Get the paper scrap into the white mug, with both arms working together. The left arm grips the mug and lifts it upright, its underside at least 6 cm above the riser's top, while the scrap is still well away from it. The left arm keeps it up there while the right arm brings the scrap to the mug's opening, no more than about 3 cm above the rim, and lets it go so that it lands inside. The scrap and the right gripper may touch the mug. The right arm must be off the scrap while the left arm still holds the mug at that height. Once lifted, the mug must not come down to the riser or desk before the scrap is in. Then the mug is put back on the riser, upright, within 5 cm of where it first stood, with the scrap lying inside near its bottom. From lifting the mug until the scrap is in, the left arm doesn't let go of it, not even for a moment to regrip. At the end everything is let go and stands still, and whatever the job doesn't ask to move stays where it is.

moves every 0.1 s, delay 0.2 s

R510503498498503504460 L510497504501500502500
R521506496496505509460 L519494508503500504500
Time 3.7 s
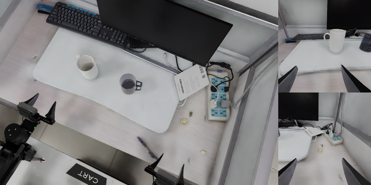C573 R538746252547510588589495454088 L400747316542509591591496459088

R526509497493507510467 L526488514505500502500
R525511500492507509486 L529482518507499499500
R515506502495505505495 L519481513507499497500
R517508501495506505500 L518483513507498495500
R523514500493509507500 L524491516505499496500
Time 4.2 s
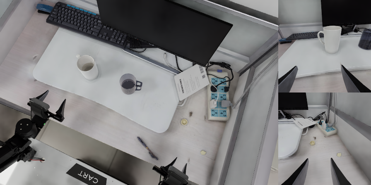C573 R548753250553528580583499445042 L412748320543511589590502456088

R528521500491511508500 L528495520505500497500
R528522501491511508500 L527493522506500496500
R518510501495508504500 L516492514505499496500
R517509501496507504500 L514497512504500496500
R519513502496507505500 L514503514503500497500
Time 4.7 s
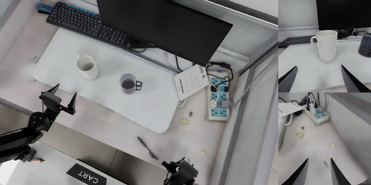C573 R558764250558547566575499434042 L423748328544507590590502456088

R519516501495508506500 L515504514503500498500
R516511501497507504500 L512501512504500497500
R514507500498506503500 L509502510503500498500
R512506500499505502500 L507502508
R510505500499504502500 L505501506
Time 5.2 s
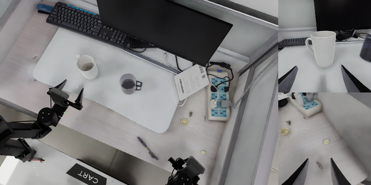C573 R565772250559558556568500427042 L429753334543505590590501456088

R509503501499503501500 L504502505
R508502501499503501500 L504502505
R508503500500503501500 L504501505502501499500
R507503500500503501500 L504501504
R506502501500503501500 L504501503
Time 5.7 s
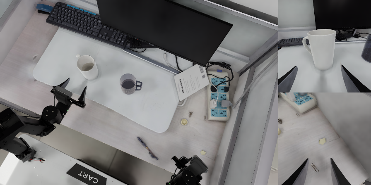C573 R568775250560562551565500424042 L431755337543504590590501456088

R505500501 L502499502
R504498500 L501498501
R503497501 L500497500
R502497501 L500498500
R501498501 L500498500
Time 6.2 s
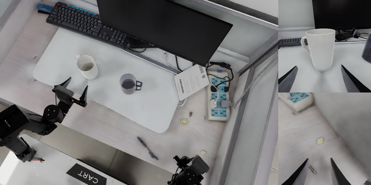C573 R569776250560563550564500423042 L432755338544503590590501456088

L500498500
R501498500 L500498500
R502498500 L500498500
R502498500
hold
L500498500
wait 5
R507505509500499500500 L505499509
R514511517 L511499518
R519514521 L514502522
R520513521501498499500 L513505521
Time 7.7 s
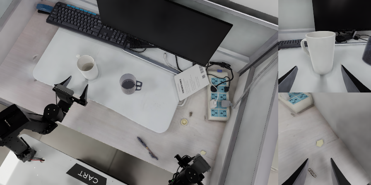C573 R572778252560564549564500423042 L434753341544500590590500456088

R513506514 L507505513
R507505509 L507505513
R504508506 L509505515
R504510505 L509504517
R503507504 L507505514
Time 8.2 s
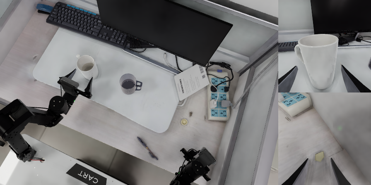C573 R578782258560563550564500423042 L438754349544501590590501456088

R503505504 L506505511
R502505503 L506504509
R501505503 L505503508
R501504503 L504504507
R500505503 L504505507
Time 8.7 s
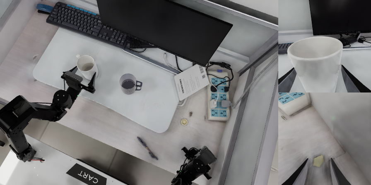C573 R580785259560562550564500423042 L441754354544501590590501456088

R500505503 L504504507
R500504502 L503503505
R499502501 L501503502
R498501501 L501504501
R498501501 L501504501
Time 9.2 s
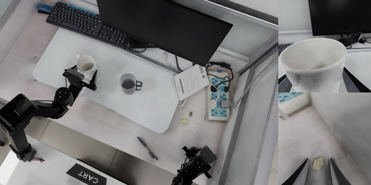C573 R581786260560562550564500423042 L442754357544501590590501456088

R498502500 L501504501
R498502500 L500503500
R498502500 L500503500
R498502500 L500503500
R498502500 L500503500
R498502500 L500502500
R497502500 L500502500
R497502500 L500502500
R498502500
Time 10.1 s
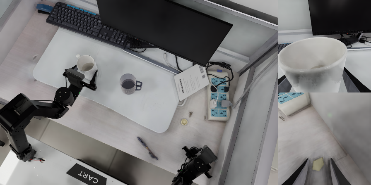C573 R581786260560562550564500423042 L442755357544502590590501456088

R498502500
R498502500499499500460 L500501500500500500460
R498503500499499500460 L500501500500500500460
R498503500499499501472 L501501500500500500460
R498502501500499501481 L501501500500500500460
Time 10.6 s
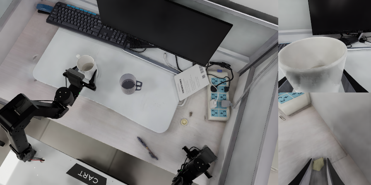C573 R581786260560562550564500423019 L442755357544502590590501456079

R496505499 L500501500500500500460
R497505499
R497505498
R496505498
R496505498
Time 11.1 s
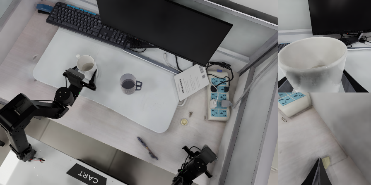C573 R582785261560561551564500424000 L442755357544502590590501456079

R497505498
R496504498
R496504498
R497505498
R496505498
R496505498
R492493497498499502540
R487480496498499501540
R489485497499499501540
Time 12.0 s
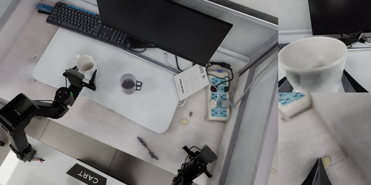C573 R581784261560562551565500424010 L442755357544502590590501456079

R494498497498500502540
R496506496498501502531
R497503498499501501516
R498501499
hold
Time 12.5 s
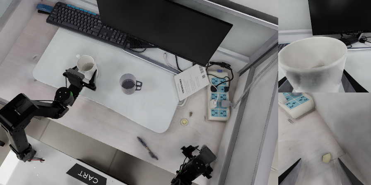C573 R579780260559562551565500424073 L442755357544502590590501456079

hold
hold
R499501499
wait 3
R505507505498499502500
R510512511497498503500
R508518509498498503500
R502521504
R499513502
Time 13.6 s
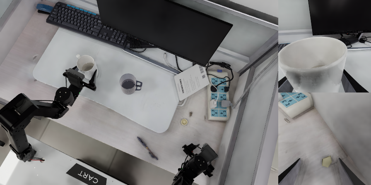C573 R581784262558565549565500424073 L442755357544502590590501456079

R498504503
R488505506497497502500
R481505511496495504500
R475506514495495506500
R472507515495495506500
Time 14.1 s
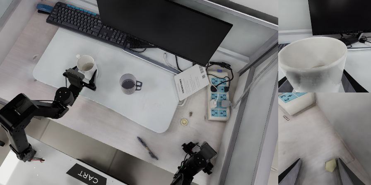C573 R579786265557565550567499426073 L442755357544502590590501456079

R472507514494495506500
R473507513494495506500
R482492502490497510500
R491477493485499514500
R499475486483500516500
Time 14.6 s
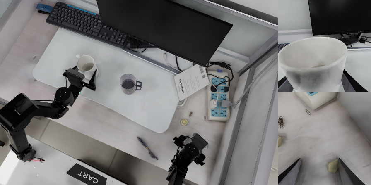C573 R568786273547574549573500431073 L442755357544502590590501456079

R498485482482500517500
R496495478481499518500
R497497479482499518500
R497500485488499512500
R495503491494498506500
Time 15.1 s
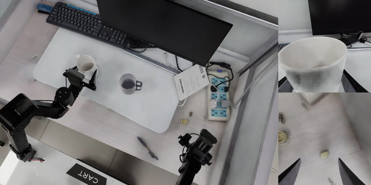C573 R570775267528592528571500430073 L442755357544502590590501456079

R496503497498498503500
R498502500
R498501500
R499501500
hold
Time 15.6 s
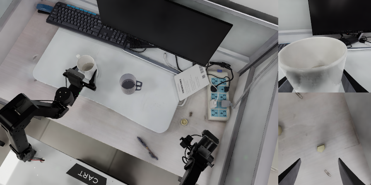C573 R569776265524594524572500431073 L442755357544502590590501456079

R502510503498496502468
R505517506498493502468
R506519507498492503481
R505513507499493502500
R503510505500496501500
R501509503
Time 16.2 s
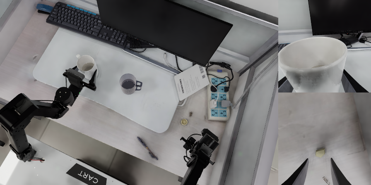C573 R571782267519596522577500436042 L442755357544502590590501456079

R501509503
R501510502
R500510501
R500509501
R500508501
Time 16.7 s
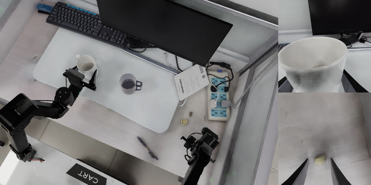C573 R572786268519595523577500437042 L442755357544502590590501456079

R500505501
R499503500
R498503499
R498503499
R498503499
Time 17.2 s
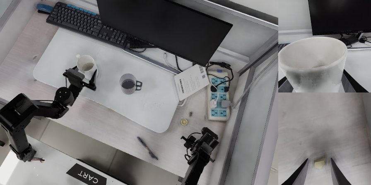C573 R572787268519595524578500437042 L442755357544502590590501456079

R498504499
R498503499
R499503499
R499503499
R498503499
R498503499
R499503499
R499503499
R498504499499499501460
R498504499499499501460
R498504497499500501471
R497504497498500501480
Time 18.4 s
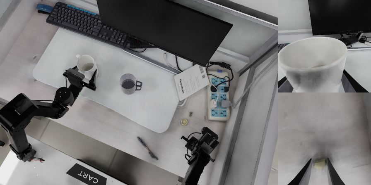C573 R572787269519595525578500437020 L442755357544502590590501456079

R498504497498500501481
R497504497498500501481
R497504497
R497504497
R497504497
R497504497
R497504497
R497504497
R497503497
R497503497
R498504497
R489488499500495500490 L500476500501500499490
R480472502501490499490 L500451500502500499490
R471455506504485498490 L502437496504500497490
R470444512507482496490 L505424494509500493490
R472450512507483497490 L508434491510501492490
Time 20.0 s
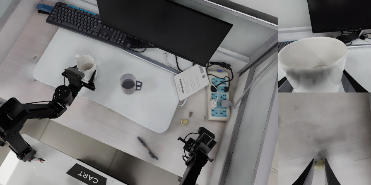C573 R566780269517595526584500445019 L442750356544510589590503456079

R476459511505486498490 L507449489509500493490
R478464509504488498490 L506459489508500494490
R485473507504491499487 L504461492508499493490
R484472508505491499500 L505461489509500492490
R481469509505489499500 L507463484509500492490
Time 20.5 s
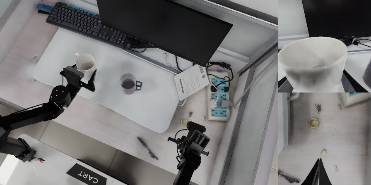C573 R555762273514592536594500465000 L445739350546509588588504453079

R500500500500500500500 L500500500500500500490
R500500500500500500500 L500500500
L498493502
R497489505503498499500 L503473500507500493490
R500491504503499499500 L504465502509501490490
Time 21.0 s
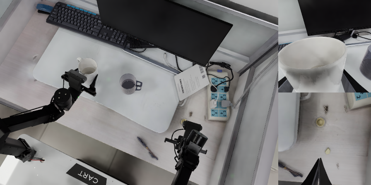C573 R551760273511593536595500470000 L445747347545519587588508453079

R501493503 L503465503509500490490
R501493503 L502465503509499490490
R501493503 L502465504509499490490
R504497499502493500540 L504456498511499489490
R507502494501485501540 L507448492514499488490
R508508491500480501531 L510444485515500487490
